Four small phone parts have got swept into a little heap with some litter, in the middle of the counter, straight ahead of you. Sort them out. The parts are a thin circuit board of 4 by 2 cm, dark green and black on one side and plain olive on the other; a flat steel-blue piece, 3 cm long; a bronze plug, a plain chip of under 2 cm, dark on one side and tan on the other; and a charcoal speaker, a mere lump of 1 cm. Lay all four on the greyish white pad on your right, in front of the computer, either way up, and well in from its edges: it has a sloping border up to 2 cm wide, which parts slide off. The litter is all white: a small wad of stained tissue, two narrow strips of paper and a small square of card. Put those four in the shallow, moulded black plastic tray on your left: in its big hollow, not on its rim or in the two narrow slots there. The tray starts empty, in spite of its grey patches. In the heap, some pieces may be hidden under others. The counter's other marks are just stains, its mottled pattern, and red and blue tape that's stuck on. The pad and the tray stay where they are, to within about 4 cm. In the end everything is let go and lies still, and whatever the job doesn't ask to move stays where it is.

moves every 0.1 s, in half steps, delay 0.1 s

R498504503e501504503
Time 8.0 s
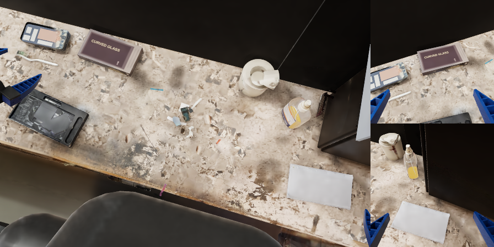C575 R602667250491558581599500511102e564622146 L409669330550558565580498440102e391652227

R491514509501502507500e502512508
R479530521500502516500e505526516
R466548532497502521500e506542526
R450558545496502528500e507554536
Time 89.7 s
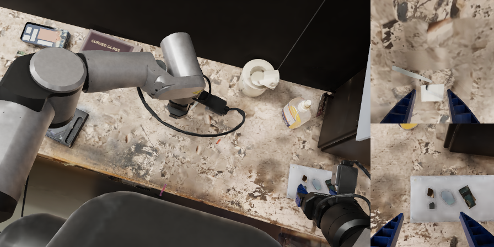C575 R580703261509589544598500482069e600611177 L500725322501600501466501406038e449622297

L499508497
L499506497499500502462
L499504497499500502462
L498504499500500500475
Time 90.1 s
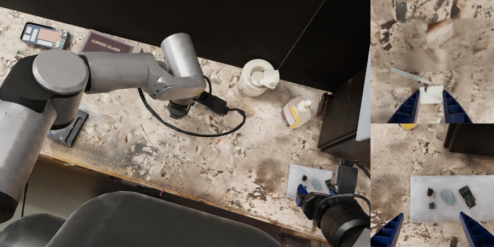C575 R580703261509589544598500482069e600611177 L500725321500600500466500406026e449622296

L498504499500500500475
L498504499500500500475
L498492499
L498480499
L490444501
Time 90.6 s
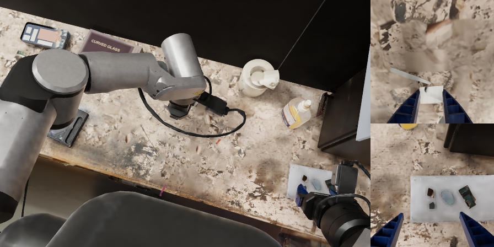C575 R580703261509589544598500482069e600611177 L499724321500600500466500406026e447620297

L482418499
L465412501
L451418498
L465452501
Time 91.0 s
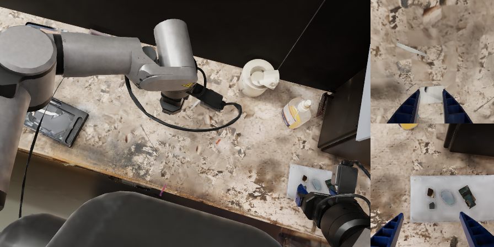C575 R580703261509589544598500482069e600611177 L494710320500600500466500406026e440612301

L490484501
hold
hold
hold
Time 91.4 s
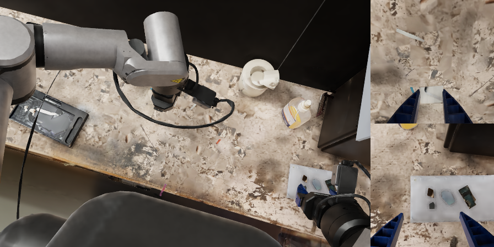C575 R580703261509589544598500482069e600611177 L491706321500600501466500406026e433609302

L491504500498498499490e488504500
L468516500496494495490e460512498
L431530501493488492490e424522492
L394542498491482491490e392526484
L361548494492476493490e372526468
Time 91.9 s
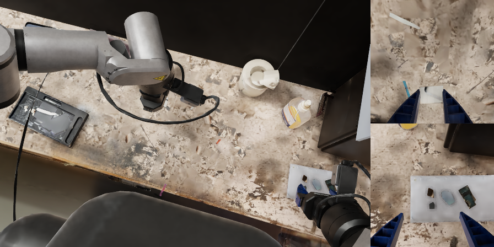C575 R580703261509589544598500482069e600611177 L482710321504600498472499404026e424611300

L334548486494474494490e358518451
L316542478497476496490e355504436
L304530469501476503490e364488424
L311516461502480508490e382472421
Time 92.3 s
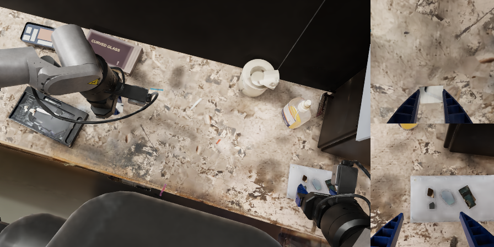C575 R580703261509589544598500482069e600611177 L448718319508600497488498401026e398613291

L327502457504486509490e405460424
L353492460504490509490e427456434
L387488465501494510490e450460450
L432490478501498507490e473474471
